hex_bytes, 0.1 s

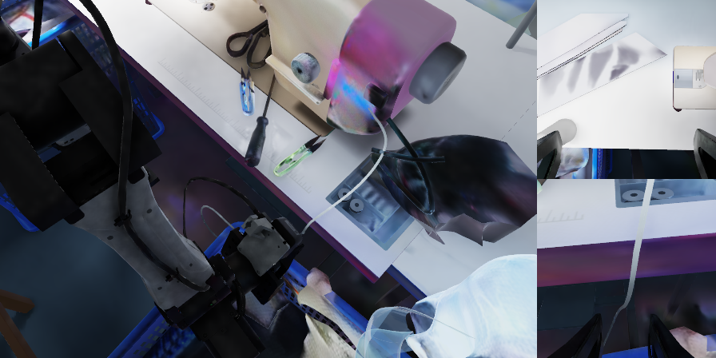R 16 601 192, 68 43 59, 64 3 -77, 35. L -356 262 786, 31 89 33, 73 0 -68, 98. Camera 559, -2 89 45, 100 2 0

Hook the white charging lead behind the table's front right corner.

8017FB8317FC7F77F1A72800800800800800800000
